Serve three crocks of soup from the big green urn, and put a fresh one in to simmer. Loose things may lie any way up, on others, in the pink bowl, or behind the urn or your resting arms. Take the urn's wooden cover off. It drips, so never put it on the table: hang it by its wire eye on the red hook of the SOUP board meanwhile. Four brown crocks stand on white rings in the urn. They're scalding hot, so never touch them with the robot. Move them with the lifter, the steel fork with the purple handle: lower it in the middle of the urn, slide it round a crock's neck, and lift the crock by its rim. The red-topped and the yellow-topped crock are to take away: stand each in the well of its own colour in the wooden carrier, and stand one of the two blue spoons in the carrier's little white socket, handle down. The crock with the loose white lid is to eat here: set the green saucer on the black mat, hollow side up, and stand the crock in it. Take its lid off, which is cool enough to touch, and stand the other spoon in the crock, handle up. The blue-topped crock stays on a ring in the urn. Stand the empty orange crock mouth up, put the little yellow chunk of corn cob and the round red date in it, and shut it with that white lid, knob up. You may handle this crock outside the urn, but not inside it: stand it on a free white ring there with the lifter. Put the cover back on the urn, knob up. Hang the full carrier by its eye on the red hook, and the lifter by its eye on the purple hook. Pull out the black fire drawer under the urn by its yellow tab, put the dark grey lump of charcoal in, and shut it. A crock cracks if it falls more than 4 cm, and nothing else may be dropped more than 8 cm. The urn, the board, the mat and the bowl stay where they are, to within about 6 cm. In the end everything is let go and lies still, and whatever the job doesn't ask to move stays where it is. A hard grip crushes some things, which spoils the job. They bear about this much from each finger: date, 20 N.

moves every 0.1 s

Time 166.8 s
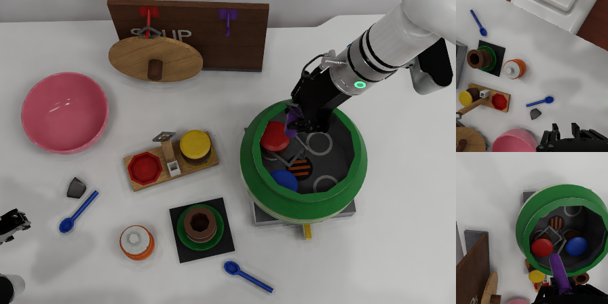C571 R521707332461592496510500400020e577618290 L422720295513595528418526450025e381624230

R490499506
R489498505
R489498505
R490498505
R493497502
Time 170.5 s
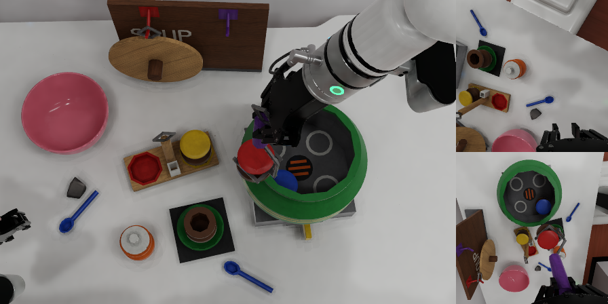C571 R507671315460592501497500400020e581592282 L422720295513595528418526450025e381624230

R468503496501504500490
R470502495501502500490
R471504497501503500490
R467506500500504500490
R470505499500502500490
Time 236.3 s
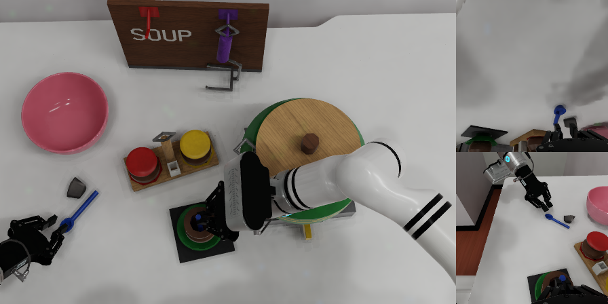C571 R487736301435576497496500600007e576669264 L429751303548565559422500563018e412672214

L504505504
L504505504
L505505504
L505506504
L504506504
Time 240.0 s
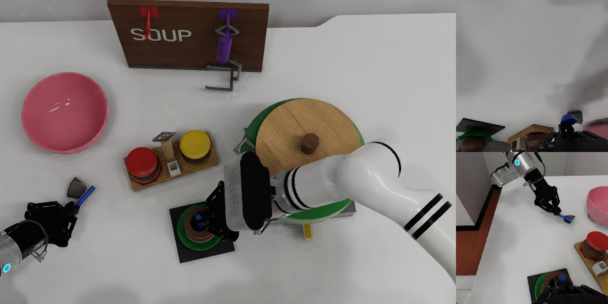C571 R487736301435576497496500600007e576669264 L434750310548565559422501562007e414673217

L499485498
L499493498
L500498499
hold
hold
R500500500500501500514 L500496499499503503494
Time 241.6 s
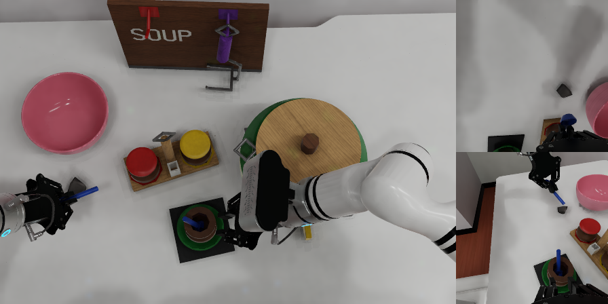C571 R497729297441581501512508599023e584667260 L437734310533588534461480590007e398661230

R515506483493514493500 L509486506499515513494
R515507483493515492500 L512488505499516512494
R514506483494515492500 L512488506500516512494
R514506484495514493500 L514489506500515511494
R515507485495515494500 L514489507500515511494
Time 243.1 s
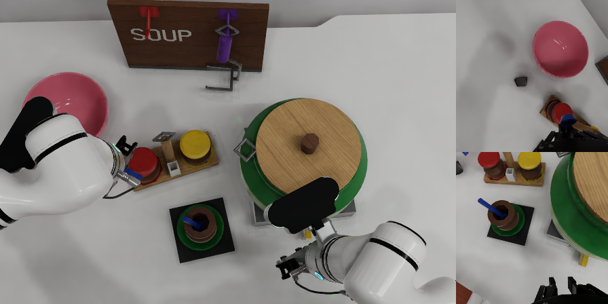C571 R524740287482597516589509544023e580676245 L459724319499597526554479581007e414649272

R516507512500518495500e496499507 L519500507505516509494
R515506513500518495500e498497512 L518502507506516509494
R515504516501515495500 L518503506506516509494
R513504515501515495500 L519504506507515509494
R508503511501511497500 L519505506507515509494e520507503
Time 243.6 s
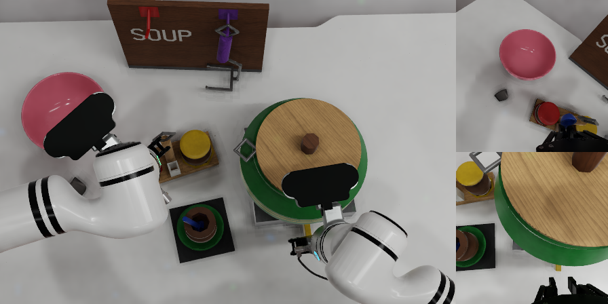C571 R532744294496598520599501515023e577676248 L467725323491592538578483561007e424649277

R503502508500507498500e503493515 L518507505507515508494
R501501504500504499500e509490517 L516509505508515509494
R501499504 L515510505508515509494
L514511504508514509494
L510511502507512508494
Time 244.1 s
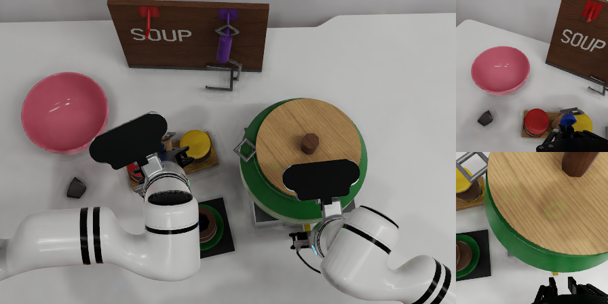C571 R533744295498598520599500511023e579674253 L473730326487584553592491537007e432652277

Re507493509 L508509501505508505494
Re508492510 L504507501504506504494
R501498502 L503507500504506504494
L503508500504506504494
L502508500503506504494e508496504
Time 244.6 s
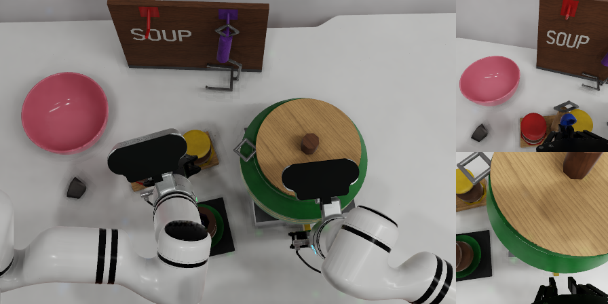C571 R532744295498598521599500511023e580673255 L475734326487579560597496525007e435654276

L502508499503505504494e509495505
Re506494507 L502505502504505504494
Re505494507 L502503500502503502494
L502501499
hold
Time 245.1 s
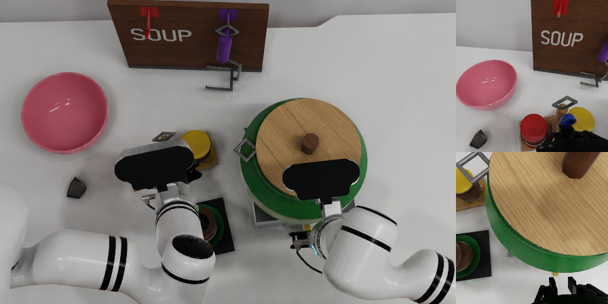C571 R533744295498598521599500511023e581671256 L475736327487576564598500520007e437654277

hold
L501503500
L501505500
L501506500
L501507499
L501507499
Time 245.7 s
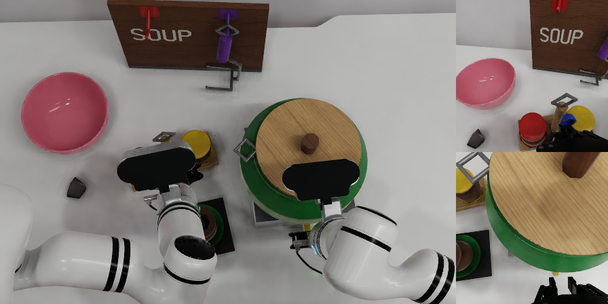C571 R533744295498598521599500511023e581671257 L475738327487576564598500520007e438655277

L500508499e504499501
L500505499e504498502
L501504500
L501506500
L500505500
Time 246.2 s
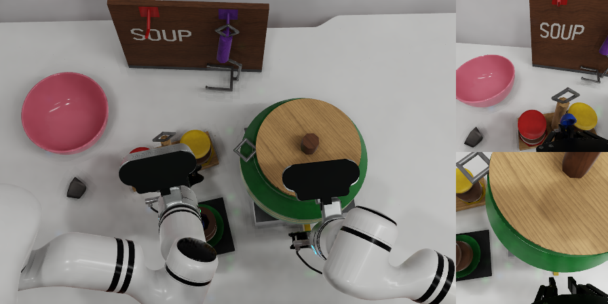C571 R533744295498598521599500511023e581671257 L475741327487576564598500520006e439655277

L500506500
L500507500
L500505499
L500505499
L500507499
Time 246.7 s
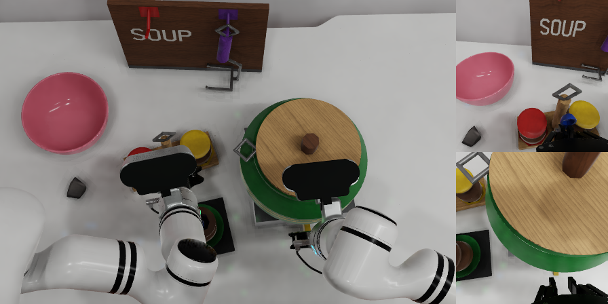C571 R533744295498598521599500511023e581671257 L475743327487576564598500520006e440656276

L500506499
L500505499
L500506500
L500506499
L500503499
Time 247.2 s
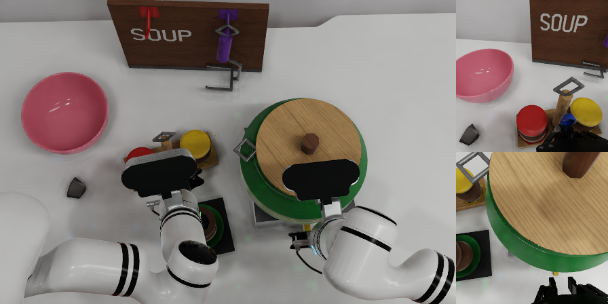C571 R533744295498598521599500511023e581671257 L475746327487576564598500520006e440657275

hold
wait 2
L500500500500500500514
L500500500500500500510
L500500500500500500507
hold
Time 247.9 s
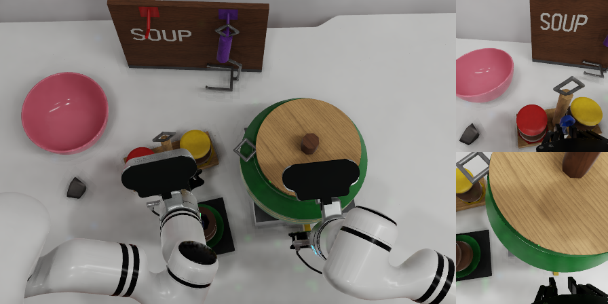C571 R533744295498598521599500511023e581671257 L475746326487576564598500520016e440657275

hold
hold
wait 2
L501495495
L502489491
L502480490501498501500
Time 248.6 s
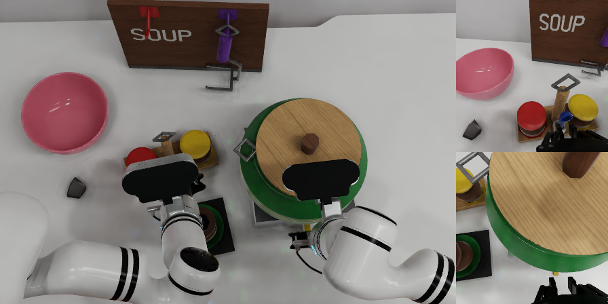C571 R533744295498598521599500511023e581671257 L476743324486576564598500521016e441657275

L501473493504496501500
L502471499506495501512
L502470504508494502512
L502477507507494501507
L503485506505496501500e516490506
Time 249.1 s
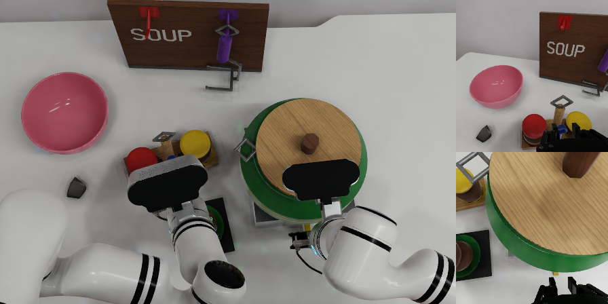C571 R533744295498598521599500511023e581671257 L476731324478569569595500531027e446656276

L500492505503498501500e511490506
L501496503
hold
hold
L498504506
L496509512
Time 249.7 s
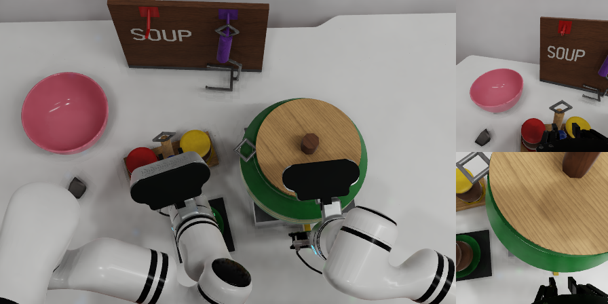C571 R533744295498598521599500511023e581671257 L476731326477567570595500531027e448654278

L494513516
L493515517
L494513514
L495510511
L497507507
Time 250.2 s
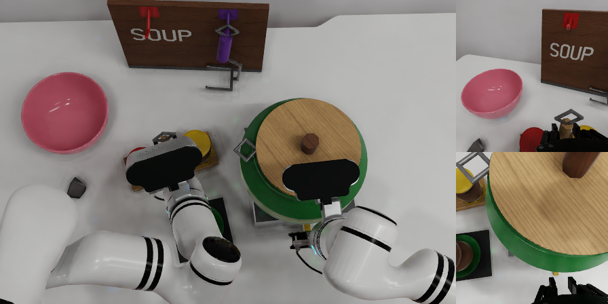C571 R533744295498598521599500511023e581671257 L473737334477567571595500532027e447655277

L499504503
L500502501
hold
hold
hold
hold
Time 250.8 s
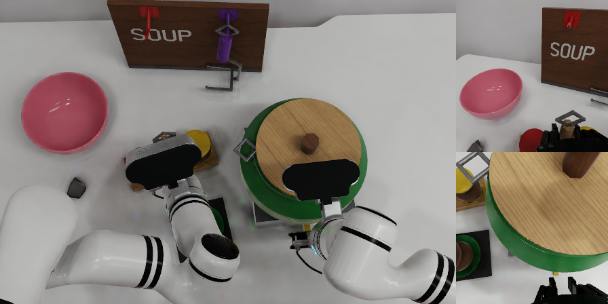C571 R533744295498598521599500511023e581671257 L473737334477567571595500531027e447655277

L500501500500500500472
L500500500500500500472
L501500499500500500484e502497502
L501500499500500500485
L500500499500500500484
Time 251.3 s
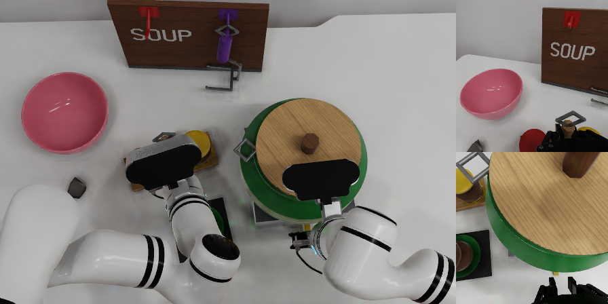C571 R533744295498598521599500511023e581671257 L473737334477567571595500532016e447654278

L500495500
L500489500
L500479502
L499471504
L499474504
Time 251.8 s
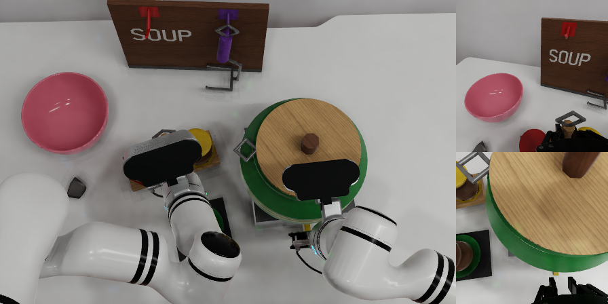C571 R533744295498598521599500511023e581671257 L473730333477568570595500531016e446651280

L498480504
L499489503
L499494503
L499496502
L499496503
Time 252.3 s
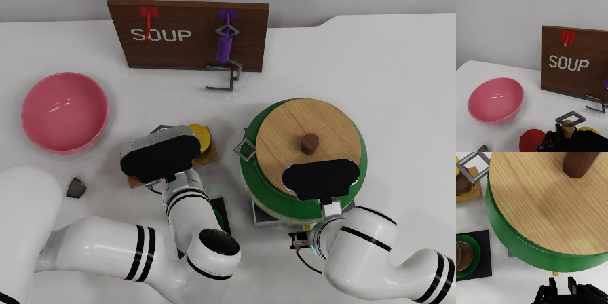C571 R533744295498598521599500511023e581671257 L473727333477568570595500531016e445649281

L499497503
L499497503
L499497502
L499498502
hold
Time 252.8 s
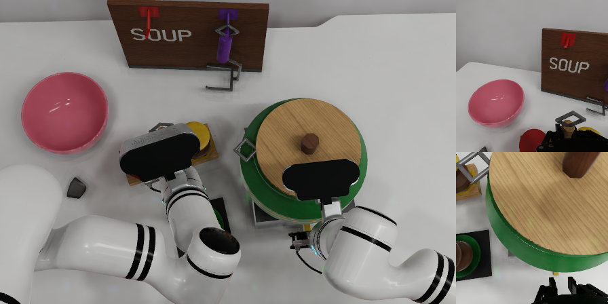C571 R533744295498598521599500511023e581671257 L473726334477567571595500531016e444648281

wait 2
L499494511500504500490
L497488522500509500490
L493485531500511500490
L492487534500511500490
L492489533501510500490e469489500
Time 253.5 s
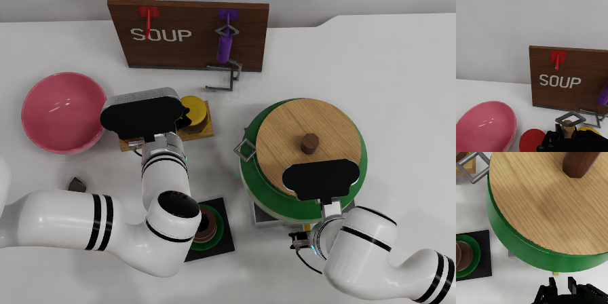C571 R533744295498598521599500511023e581671257 L471721347489567573599500515016e434640284

L493494529501510500490e473495497
L493498524500507499490
L494498520500506500490
L496498516500505500490
L496499513500504500490e489502496
